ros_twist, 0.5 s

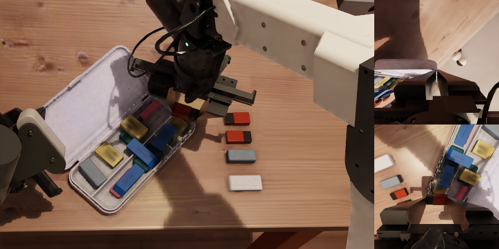R 329 -111 58, -1 -2 -100, 33 94 -2, 39. L 311 98 74, 84 -28 -45, 53 57 63, 2. Camera -22 4 696, 45 -16 -88, -6 -99 15

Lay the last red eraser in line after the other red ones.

right_twist: {linear: {x: 0.062, y: -0.117, z: -0.023}, angular: {x: -0.01, y: 0.01, z: 0.32}}
right_gripper: {position: 0.029}
left_twist: {linear: {x: 0.000, y: 0.000, z: 0.000}, angular: {x: 0.00, y: 0.00, z: 0.00}}
left_gripper: {position: 0.000}
